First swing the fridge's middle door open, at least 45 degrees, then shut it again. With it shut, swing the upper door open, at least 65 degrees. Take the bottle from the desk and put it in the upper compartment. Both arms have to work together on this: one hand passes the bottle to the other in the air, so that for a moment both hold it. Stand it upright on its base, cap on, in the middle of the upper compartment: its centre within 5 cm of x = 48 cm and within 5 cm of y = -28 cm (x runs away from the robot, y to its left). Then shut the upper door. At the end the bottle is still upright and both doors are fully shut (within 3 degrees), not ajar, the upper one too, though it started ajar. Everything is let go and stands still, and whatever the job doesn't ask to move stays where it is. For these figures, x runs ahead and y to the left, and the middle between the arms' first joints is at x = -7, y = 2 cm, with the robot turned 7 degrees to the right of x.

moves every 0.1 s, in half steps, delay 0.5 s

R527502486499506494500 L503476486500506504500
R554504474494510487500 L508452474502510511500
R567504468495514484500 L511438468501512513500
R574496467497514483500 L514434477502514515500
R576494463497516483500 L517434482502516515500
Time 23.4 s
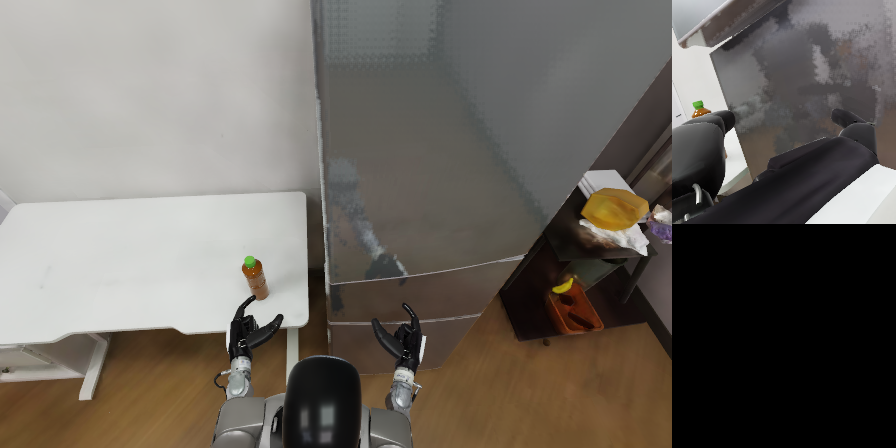C553 R545740351455473585580531552101e538732252 L452736355559481578423516562101e443723255

R576496463496516481500 L518440487501516513500
R578496462496516481500 L520448490499516514500
R579492461496516481500 L522452494498516515500
R580492458496516481500 L521456496498516515500
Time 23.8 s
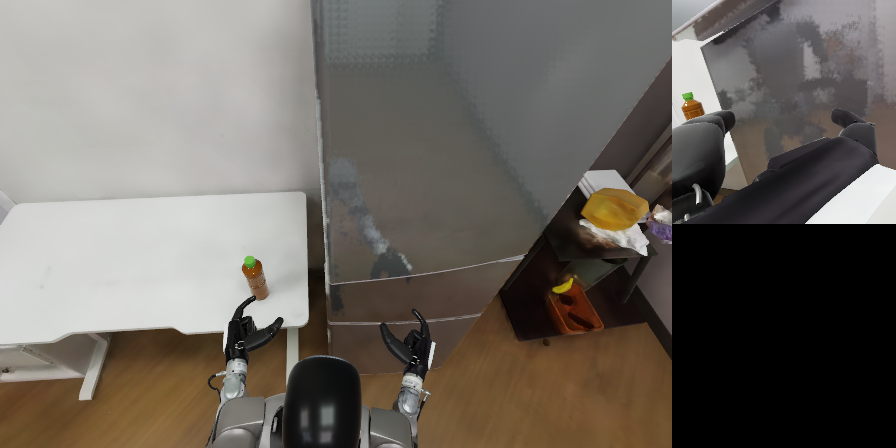C553 R553741346459479589585527546101e540730249 L453729350566486574427511567101e440719252

R582490457496518481500 L525460503499518517500
R585488455496518481500 L529466508497520518500
R581486456494518483500 L528470511497520518500
R580484454494518483500 L534474526494524518500
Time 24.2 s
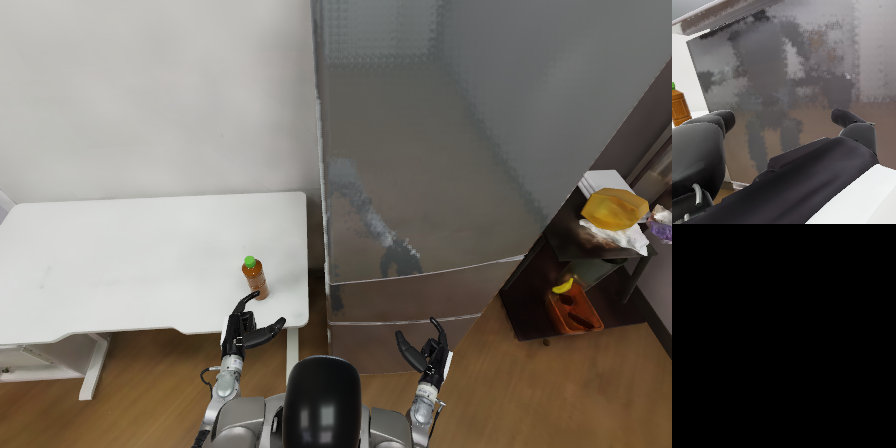C553 R565741339464486592590520538101e542727245 L458719348575492566434504575101e433714251

R580484451494518483500 L544474541493530519500
R564486463496514486500 L530486533492522514500e459472579
R563486462496514486500 L525496537489518513500e469468577
R566486458494514487500 L532494546489522513500
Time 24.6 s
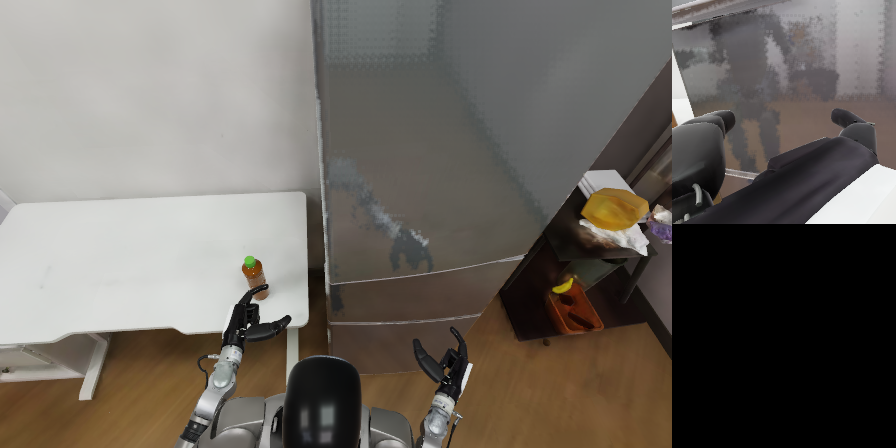C553 R577740333471492595595513529101e544724242 L464713349583500556444499583101e426711257

R562486460494514487500 L531490547491520512500
R565484456494516487500 L528502546488520512500
R569482451493518485500 L536502548488522512500
R569482451492516486500 L535496549490520511500
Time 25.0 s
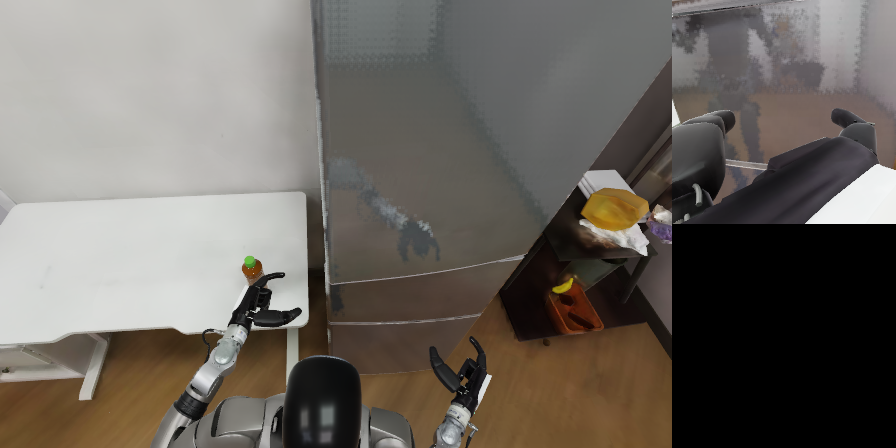C553 R586739327477496597597507523101e546722240 L472709354591509540460497592101e420707272

R571480448493518485500 L536504539492516510500
R575478443492518484500 L540508534492514507500
R579478438491520482500 L544508530498512504500
R578476436491520482500 L538512524499508503500
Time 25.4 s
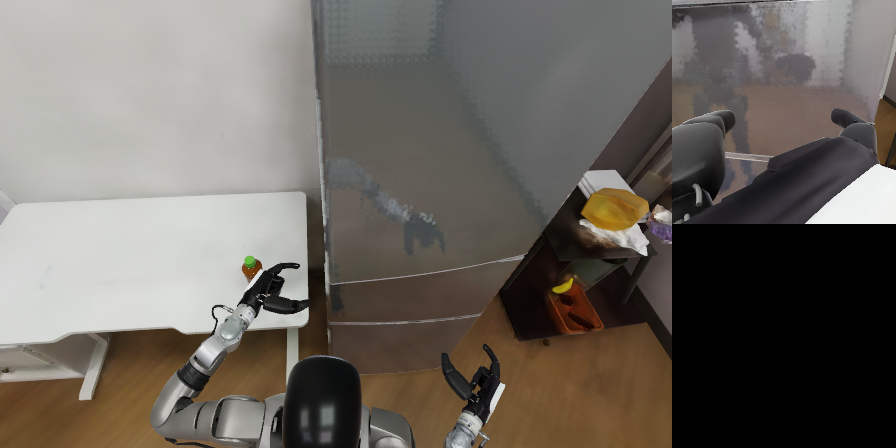C553 R594738321484501599599503516101e547720239 L482706361596516523477498597101e419703286

R571476440492520484500 L529506517
R565476444493518485500 L526494512
R551476453494516487500 L515486505504498500500
R543478460495514489500 L505486497505498501500
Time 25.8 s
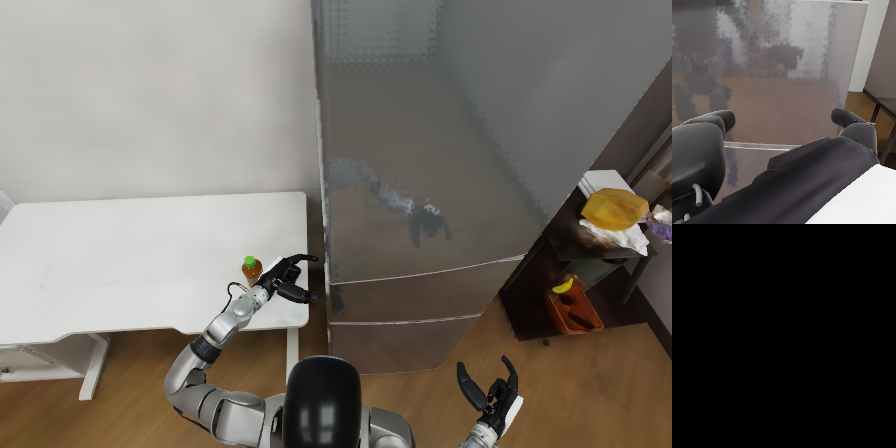C553 R604737313492507599600497508101e548718238 L492707365597521509490502599101e423702298

R531480470498510492500 L502484480506502499500
R526482477499508494500 L497484469508506498500
R522484482499506494500 L494482459507510496500
R520484483499506494500 L491474459510512494500
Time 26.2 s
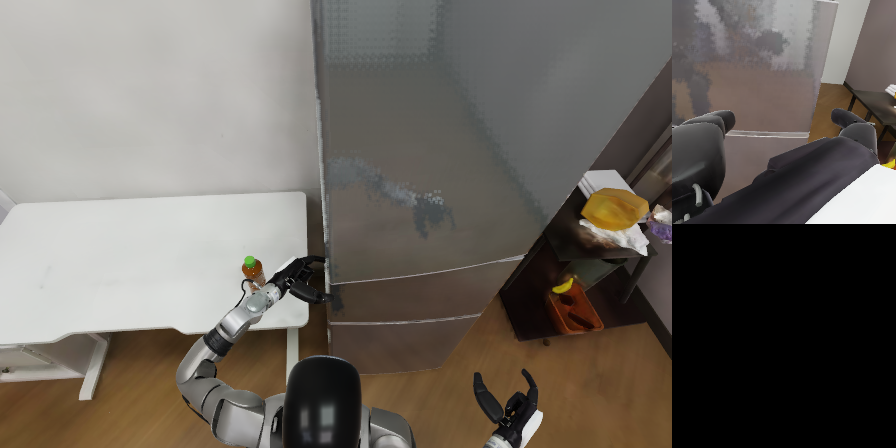C553 R612736306500511599600491501101e549716237 L497711366597522507492503600101e426703301

R520484483499506494500 L490476452512518488500
R518484484499504494500 L488478449512522486500
R518484484499504494500 L487480444517526490500
R518484484500506496500 L489480443522528494500
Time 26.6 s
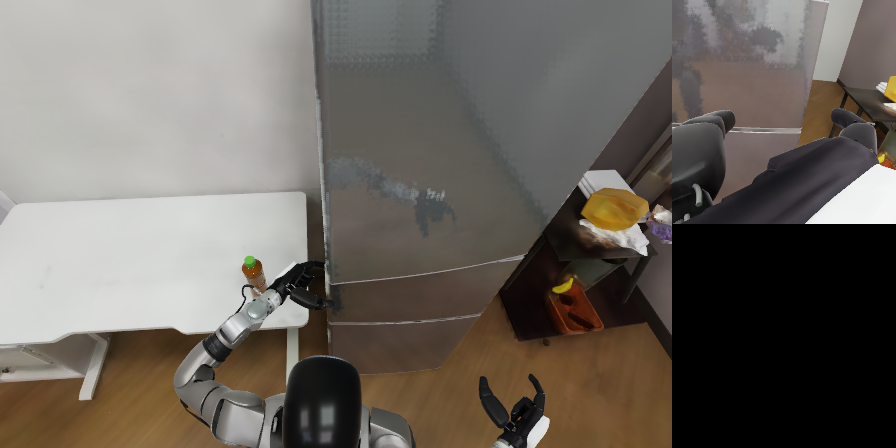C553 R613735305502512599599490499101e549716237 L497713360597524505494503600101e424704298

R518484484501506495500 L491484440531532500500
R519482486501506495500 L495486438535534504500
R518486484500506496500 L495490438537534508500
R518486484500506496500 L496492439538534509500
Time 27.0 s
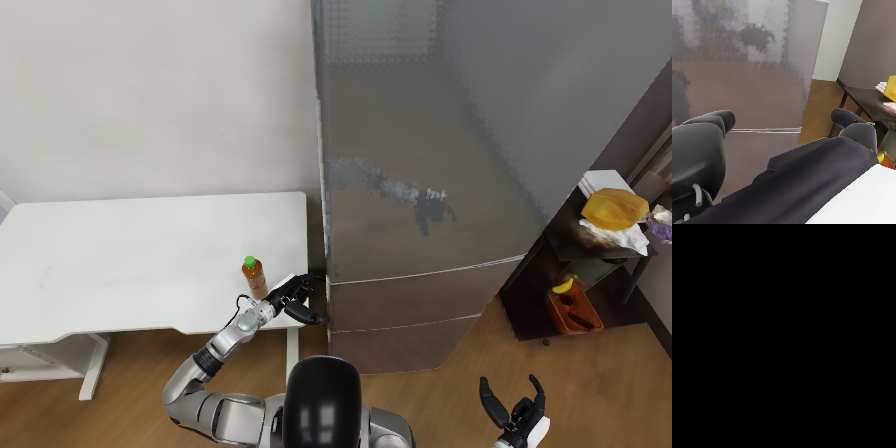C553 R614736304502512599599490500101e549716237 L495714350598517494506502600101e421705289

R518486484500506496500 L500496442538534509500
R518486484500506496500 L502498442537534508500
R518486484500506496500 L507502442536534506500
R518486484500506496500 L510506440535534504500
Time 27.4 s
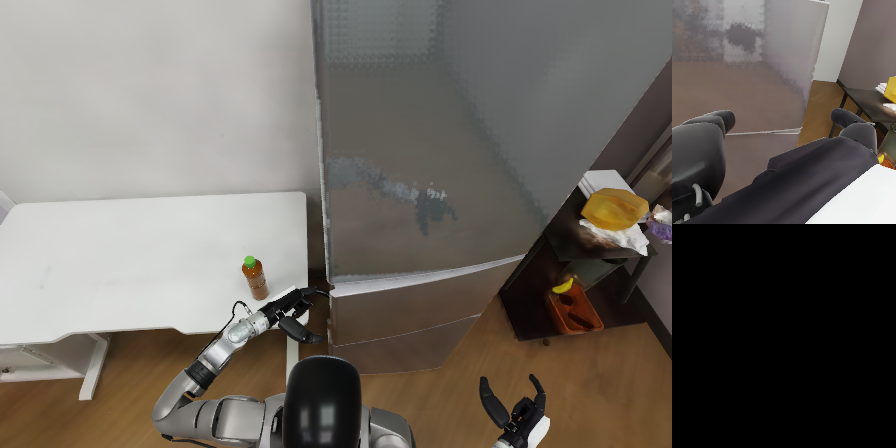C553 R614735304502512599599490499101e549716237 L495715337595521477526488596101e419705282

R518486484500506496500 L515508440535536504500
R518486484500506496500 L517510443535534504500
R515488486500504496500 L522510444534534503500
R511494491 L525510445534534503500
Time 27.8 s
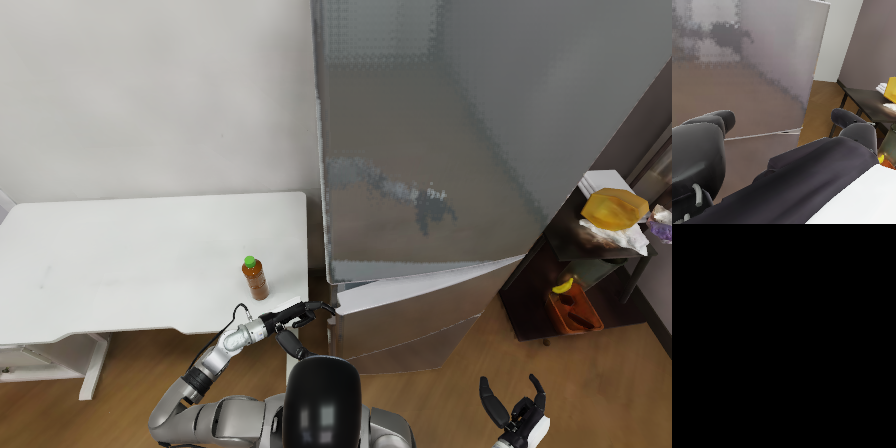C553 R613735304502512599599490500101e549716237 L496716326587532463546472584101e419705280

R506496494 L530512445533534501500
R502496499 L534512444532534499500
R501494502 L541512445531532497500
R501494502 L544512445530532496500
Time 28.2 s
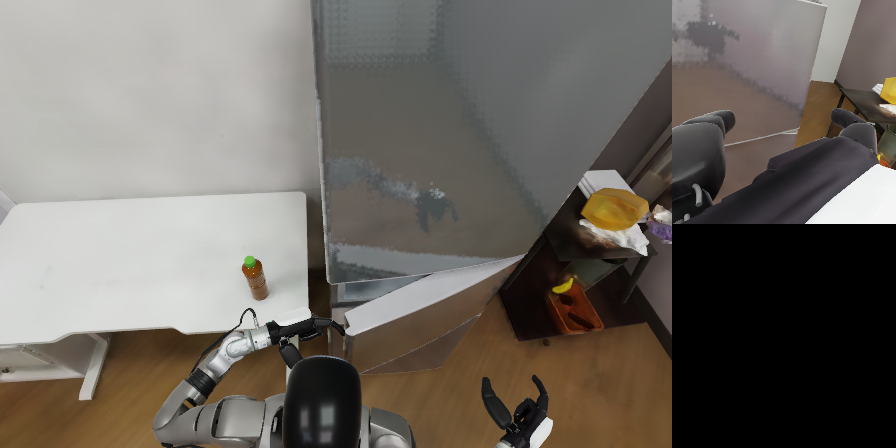C553 R615734303504512599599488498101e549716236 L499718316578542453562458566101e420708280

R501494502 L549512447529532494500
R501494502 L554508446529532494500
R501496502 L558508449528532492500
R501496502 L559508450528530492500
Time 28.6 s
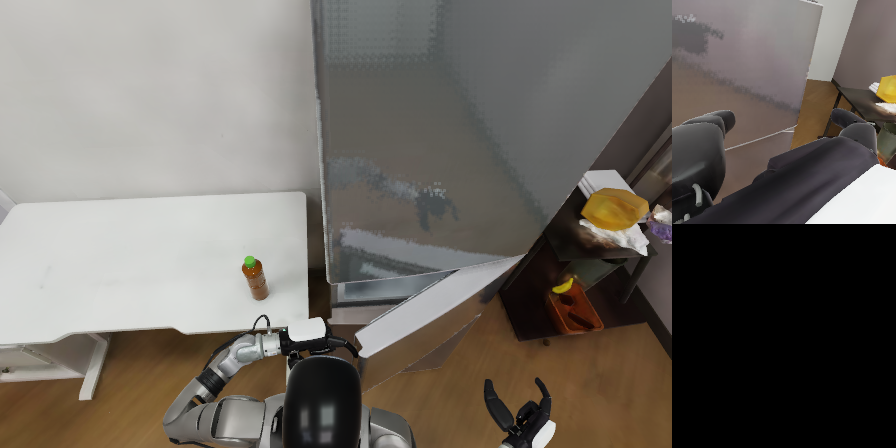C553 R616734302504512599599488497101e549715236 L505721306568552448573447542101e424712283

R502496499 L560504449525528492500
R502496499 L562502451522524494500
R501494502 L562502455517522494500
R501494502 L554500462514516496500
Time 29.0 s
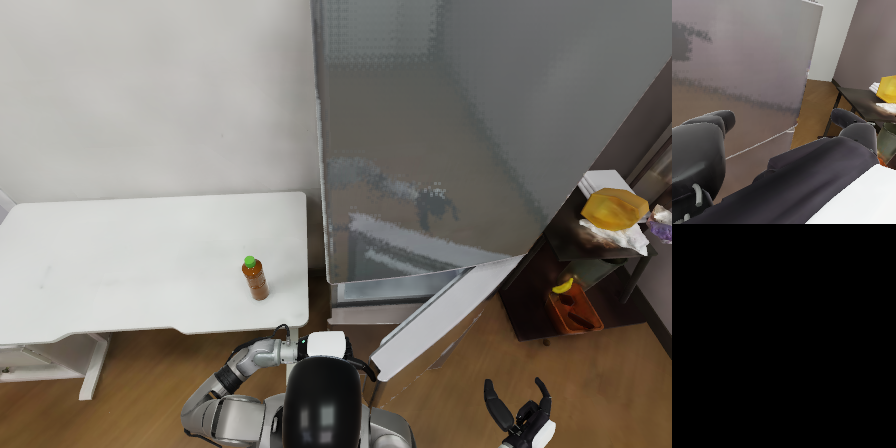C553 R616734302504512599599488497101e549715236 L515723297559560446577439516101e431718287

R501494502 L545502470511512498500
R503496501 L527500483504506500500
R502496499 L522498487502506499500
L522498489500504500500
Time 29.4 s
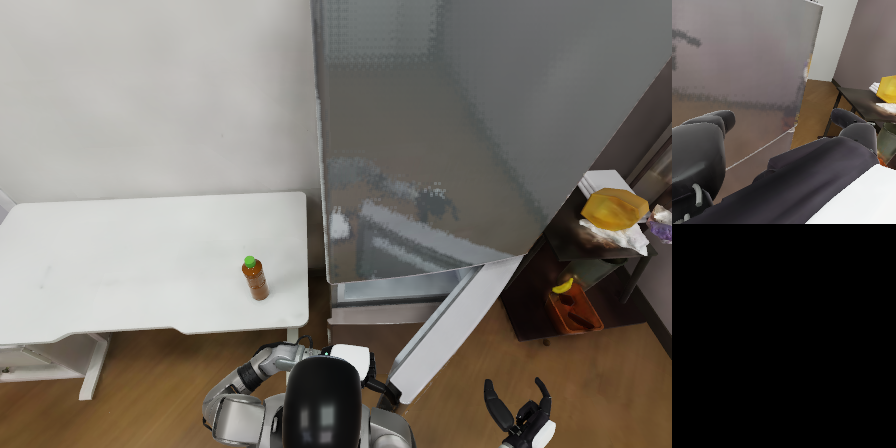C553 R616734302504512599599488497101e549715236 L526724288553566447575434493101e440722292

L525496487502504499500
L522496489502504499500
L518496491
L516496492499504498500
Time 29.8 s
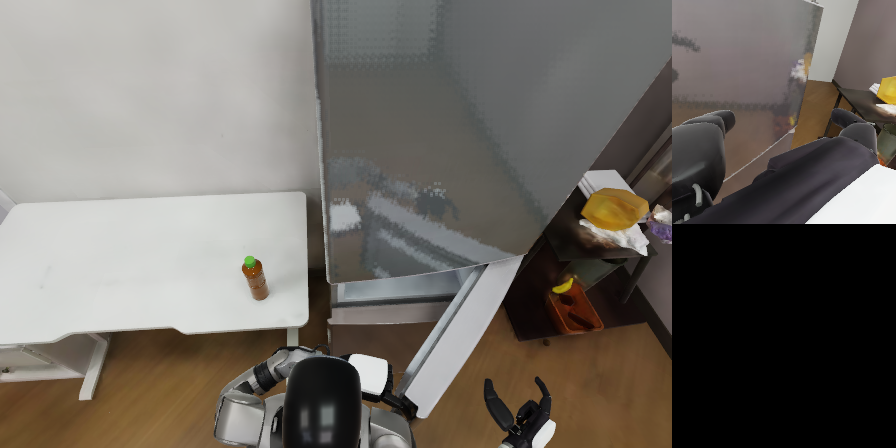C553 R616734303504512599599488498101e549715236 L531724284550569448574435485101e447724295

L516496492
L519496493501502497500
L513494494
L509494499
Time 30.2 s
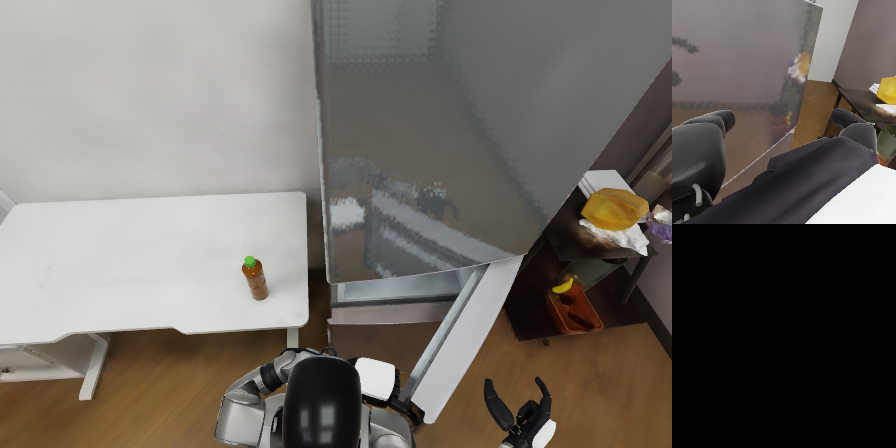C553 R616734303504512599599488497101e549715236 L535724282549571449573435481101e450724296

L504492500
L504492500
L504492500
L503490501
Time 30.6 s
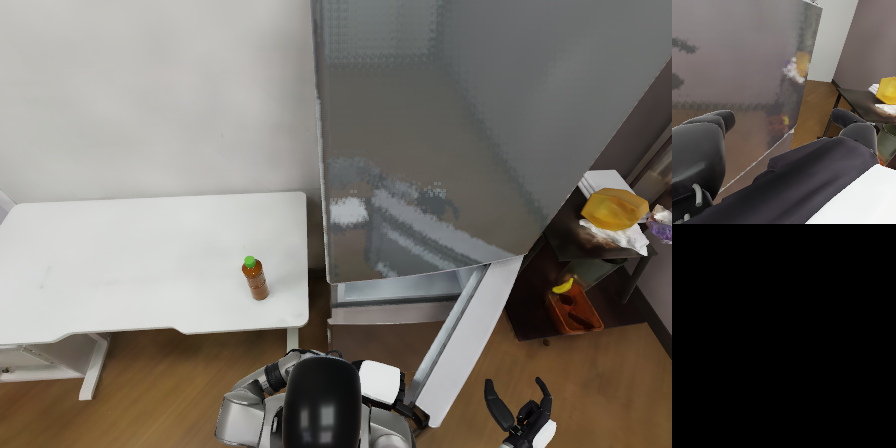C553 R616733302504512599599487497101e549715236 L537725281549571450573435478101e452724296

L503490501
L503490501
L503490501
L503490501
L503490501
L503490501
L503492501
L503494501
L503496501
L503496501
L503496501
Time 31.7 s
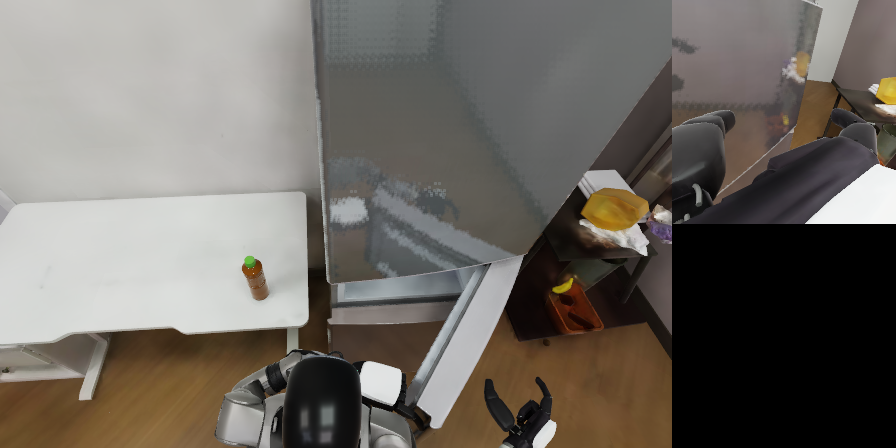C553 R616733302504512599599487497101e549715236 L537725281549571449573435479101e452724296

L501496502
hold
hold
hold
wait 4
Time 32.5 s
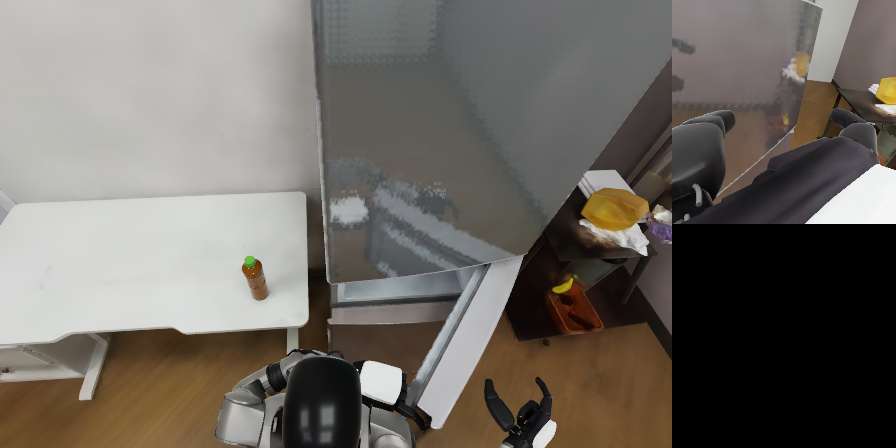C553 R616733302504512599599487497101e549716236 L538724281549570449572434479101e451724296

R479498512502494499500 L473500514497498502500
R458496528505486497500 L446500526493494504500
R439496539506480494500 L426498533492492502500
R455502530502484496500 L451492516495496499500
R453502531503484498500 L450490518493494500500
R451500532506484499500 L443488525488492500500
R445500536506484499500 L432492530485488502500
R444502539506484499500 L433484532479486501500
R441502541507482500500 L430482535475480501500
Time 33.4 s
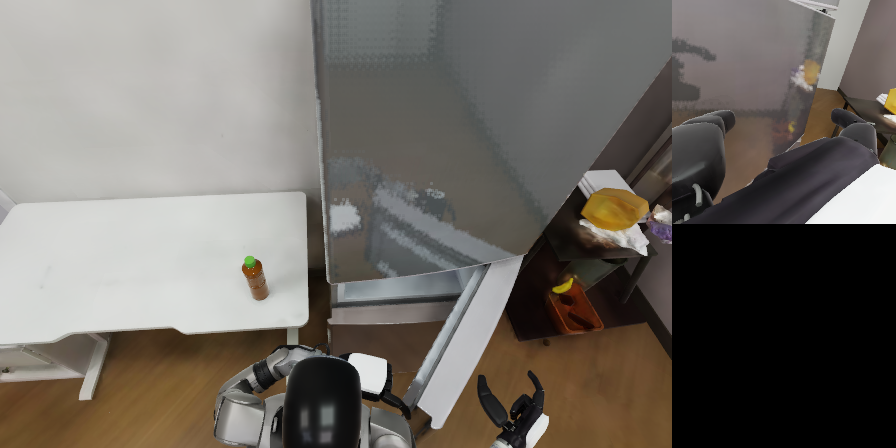C553 R609732306497508600599485504101e548716236 L528725286550570448575435486101e443722295

R446502538506482499500 L445484529479484501500
R447500537506484499500 L449482528476480498500
R449502536507486500500 L449480528471478499500
R443502541507484500500 L443480532465474500500
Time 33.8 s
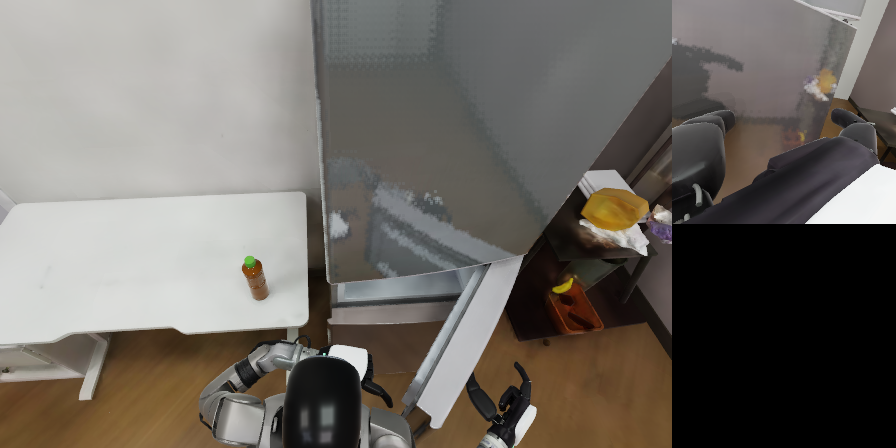C553 R603732310492505600598484509101e547718237 L518723291553566446577436497101e434718292

R439500546507482500500 L447476532464472498500
R438498549507482500500 L451474535463472497500
R438498549508482502500 L453472538463470497500
R433498552508482502500 L454470544465470496500
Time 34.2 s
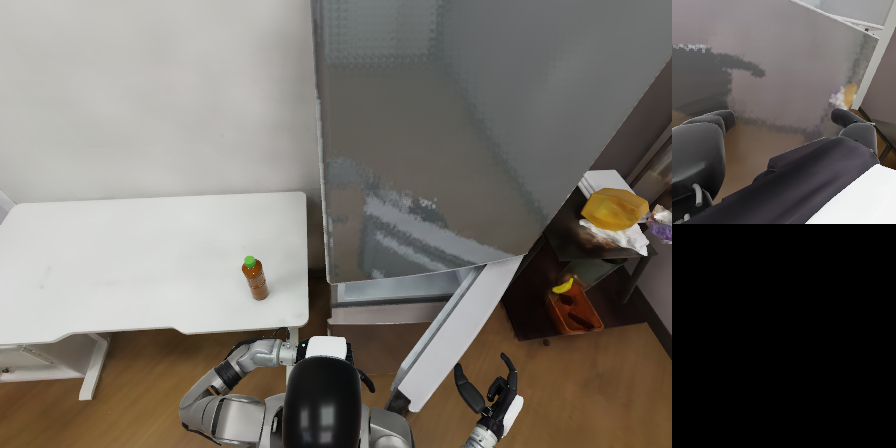C553 R596732315485501599598484515101e545719238 L508721296559558443577438516101e426713287

R430498554510482501500 L455472549465468496500
R425496557509478499500 L456468555467466492500
R420494558509476499500 L455468557469464491500
R419490556509474499500 L457466561470464490500
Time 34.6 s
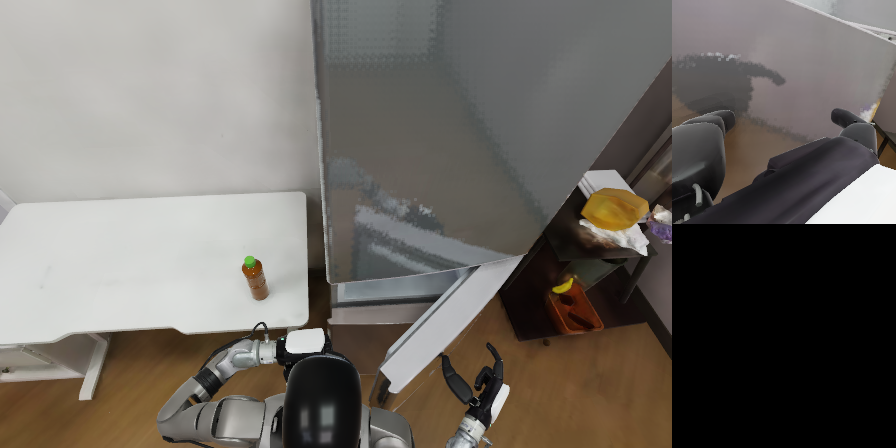C553 R589731322478497597596483521101e544722240 L500717301569544442571443542101e420706280

R418486557511474498500 L460464562472466489500
R421486555509476499500 L463464567471466487500
R422486552509478499500 L467462569471466487500
R427486549510482501500 L474462572471468487500
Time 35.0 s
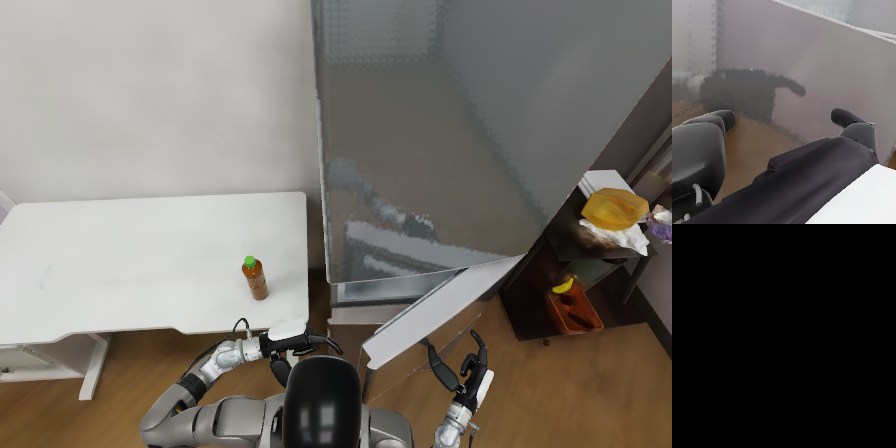C553 R580731330470492595594482528101e544725243 L493711308581529449558452566101e416700276

R429486548508484502500 L480462575472470489500
R443490537507488503500 L488474554481480493500
R447490532505488501500 L492476556482482494500
R447488532507486500500 L493474565482482494500
